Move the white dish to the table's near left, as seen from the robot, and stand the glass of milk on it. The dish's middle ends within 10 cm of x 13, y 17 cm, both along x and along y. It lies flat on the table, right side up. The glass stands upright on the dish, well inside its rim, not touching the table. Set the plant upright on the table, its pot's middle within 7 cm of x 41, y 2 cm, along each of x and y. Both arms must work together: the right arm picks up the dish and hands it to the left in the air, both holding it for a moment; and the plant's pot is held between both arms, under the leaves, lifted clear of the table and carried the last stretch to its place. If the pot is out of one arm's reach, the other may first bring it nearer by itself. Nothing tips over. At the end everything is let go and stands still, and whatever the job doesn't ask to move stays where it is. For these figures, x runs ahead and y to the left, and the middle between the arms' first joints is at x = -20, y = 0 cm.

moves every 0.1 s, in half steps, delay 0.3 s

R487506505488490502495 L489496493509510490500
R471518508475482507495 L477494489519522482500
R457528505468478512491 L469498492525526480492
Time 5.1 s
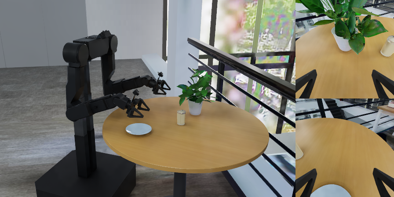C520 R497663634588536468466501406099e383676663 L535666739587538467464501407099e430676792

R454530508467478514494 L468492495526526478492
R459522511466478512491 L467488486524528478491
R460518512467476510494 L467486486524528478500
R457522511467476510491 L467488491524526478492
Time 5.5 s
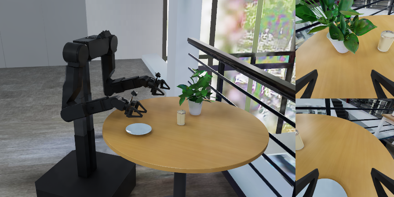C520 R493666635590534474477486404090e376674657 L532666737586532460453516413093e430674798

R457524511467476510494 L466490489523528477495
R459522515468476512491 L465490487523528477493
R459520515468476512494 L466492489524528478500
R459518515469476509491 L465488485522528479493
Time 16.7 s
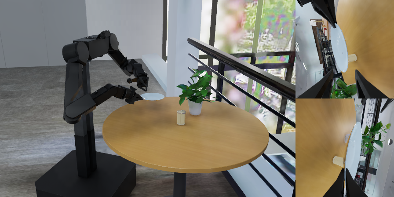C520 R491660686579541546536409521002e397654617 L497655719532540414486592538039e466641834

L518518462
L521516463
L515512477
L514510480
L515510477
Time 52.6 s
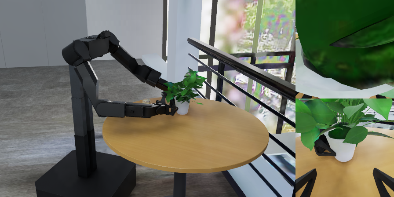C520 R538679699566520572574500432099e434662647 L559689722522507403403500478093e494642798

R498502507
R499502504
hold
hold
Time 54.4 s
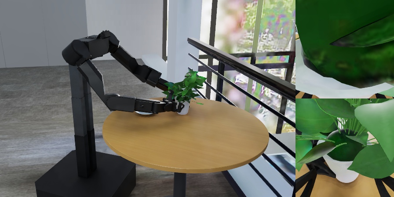C520 R550681714565520573575500434099e448655657 L559689722523507403403500477093e494642797

R510502498
R513500502
R512496510
R510494511
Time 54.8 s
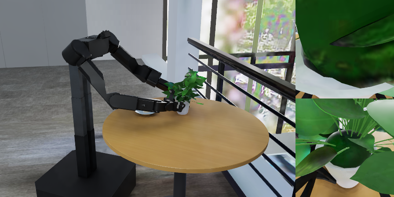C520 R552681717565520573575500434099e451653657 L559689722523507403403500477093e494642797

R506498506
R506500498498500501495
R503500497500500500495e506492494
R504498499500500500492
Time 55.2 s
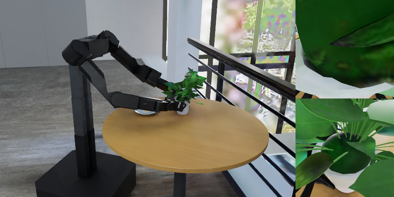C520 R554681719565520573575500434099e453651658 L559689722523507403403500477093e494642797

R502498495500500500492
R500498494500500500492
R499498496500500500492
R500498500500500500495
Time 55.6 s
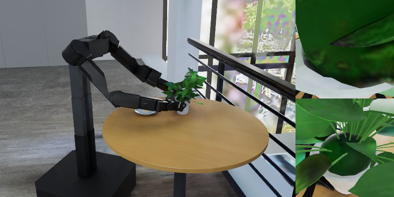C520 R554681719565520573575500433091e454650658 L559689722523507403403500477093e494642797

R500496500502500499495
R498498501502500499506
hold
hold
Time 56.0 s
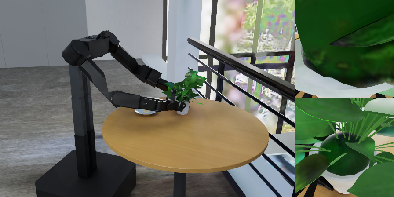C520 R555681719565521573575500433090e455650658 L559689722523507403403500477093e494642797

hold
hold
hold
R501496502
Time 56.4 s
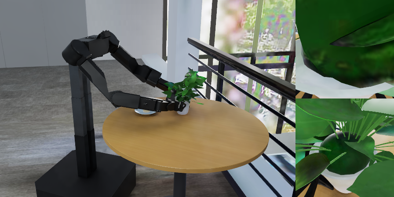C520 R554681718565521573575500433088e454650658 L559689722523507403403500477093e494642798

R501496502
R501496502
R503496501
R503496501
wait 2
R500476500 L499474498
R499450498 L499448498
R498430494501498497506 L491432488494502496490
R500430489504500494500 L492420477491504493490
R500450458502502495500 L488432445491506493490
R496466436 L485446418491506493490
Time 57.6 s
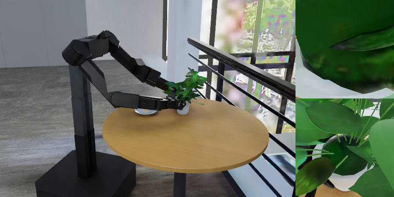C520 R554677718564524573575500434086e453651656 L560688722525512404403498475093e492643799

R497482446501502497506e491490458 L486462433490504495490
R498502435e492488454 L479458414484506497490
R491514429494500502506 L486450407485506495490
R497508427 L489442410485506493490
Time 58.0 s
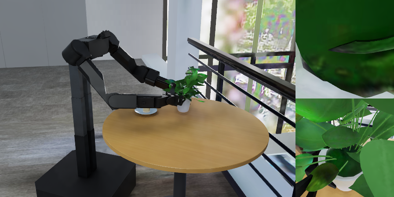C520 R553668712565519574575501434082e450652652 L559684717526515405403500474092e490645801

R500504419496504501506 L489440404485506493490
R500502417 L492438401486506490490
R502502418496504501506 L490436403486506490490
R502508412497506503500 L488442402487508492490
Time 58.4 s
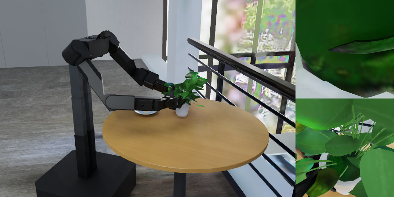C520 R550669701564519574576501435078e448650644 L556686706525515404403498474092e490648794

R500514413498504505506 L487450405487506494490
R500518419498506505500 L493452415489504493490
R503532431496506506506 L491468429489506493490
R501546449498506505500 L495480446489506493490
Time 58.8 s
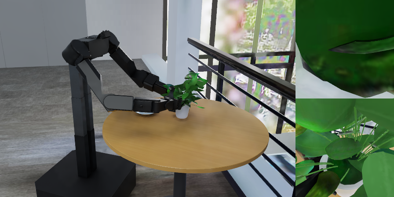C520 R549667690563518575577499436073e446648638 L555684693525514404403499475092e490650786

R503546461494504506506 L500482460490502497490
R502548471495504508500 L500486470490502497490
R504546477494504506506 L499482475490504495490
R503550480494504506500 L502484476492504496490
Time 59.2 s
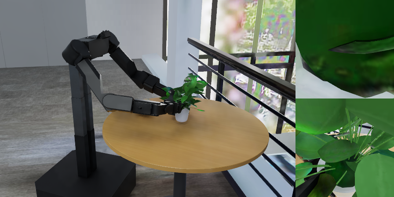C520 R549669681564516575576500435068e446645634 L554687685524513404403500476092e492650779

R501548485495502508506 L502486476492504496490
R498554484493504511500 L499486479493502498490
R496560482491504512506 L497492480
R496560484493504511500 L493496481496504499490
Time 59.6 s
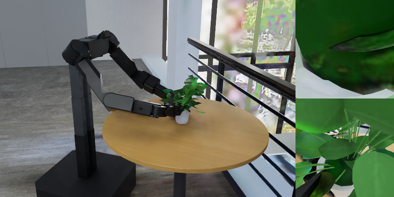C520 R549671680565514575576498435064e447644633 L554689684525510404403500475092e493649776

R496566482492506513506 L491504482
R494568483491506516500 L489504483
R490568484491504516506 L485506482
R489570483491504516500 L485502482
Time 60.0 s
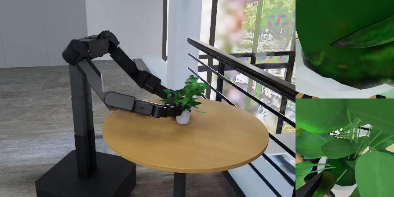C520 R550671680565512575576498435060e449642633 L556689683525508404403501475092e494648774

R489570483488504515540 L485502482
R489570483489506517540 L484502480
R483570489491502516530 L485502482
R479568495493500517511 L484502480
